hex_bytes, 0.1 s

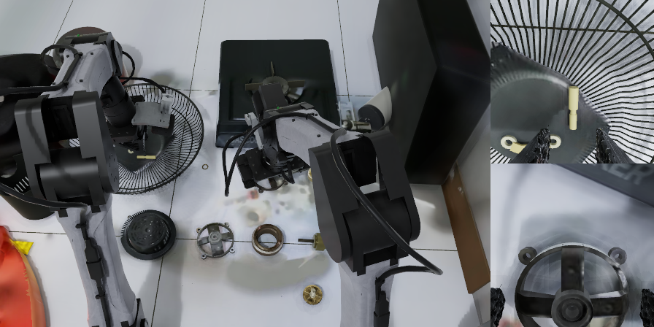R 50 763 486, -8 97 24, 94 0 34, 93. L -219 713 529, 17 99 0, -2 0 -100, 33. Camera 779, 0 83 56, 100 0 0

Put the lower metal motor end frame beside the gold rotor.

8018037FB7FB80680475B800800800800800800A89
